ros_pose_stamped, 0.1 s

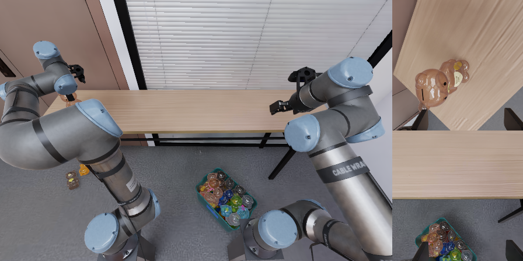R 371 -371 1072, 48 1 -88, 1 -100 0, 88. L 626 639 969, 30 34 -89, -75 -48 -44, 88. Camera -127 -4 1559, 64 -3 -77, -2 -100 2
right_pose: {position: {x: 0.3715, y: -0.3706, z: 1.0722}, orientation: {x: -0.969, y: -0.006, z: -0.246, w: 0.004}}
right_gripper: {position: 0.0876}
left_pose: {position: {x: 0.6258, y: 0.6393, z: 0.9690}, orientation: {x: -0.860, y: 0.453, z: -0.056, w: 0.229}}
left_gripper: {position: 0.0876}

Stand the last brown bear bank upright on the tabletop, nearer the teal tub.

left_pose: {position: {x: 0.6819, y: 0.6918, z: 0.9631}, orientation: {x: -0.860, y: 0.452, z: -0.057, w: 0.229}}
